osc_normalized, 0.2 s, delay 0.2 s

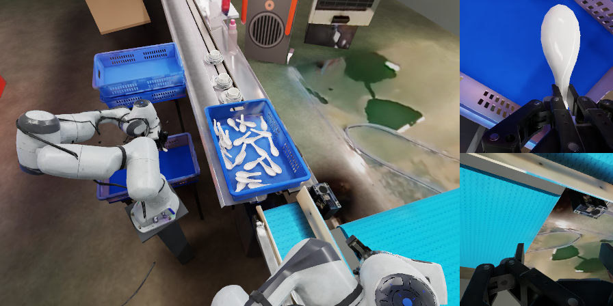R 354 -362 404, 52 0 -85, 0 100 0, 88. L 155 645 -28, 3 -2 -100, 96 27 2, 13. Camera -19 -244 1051, 35 47 -81, 80 -59 0

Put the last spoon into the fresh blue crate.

[0.000, 0.000, 0.000, 0.000, 0.000, 0.000, -1.00, 0.188, -0.090, 0.217, -0.001, 0.006, -0.041, 0.99]
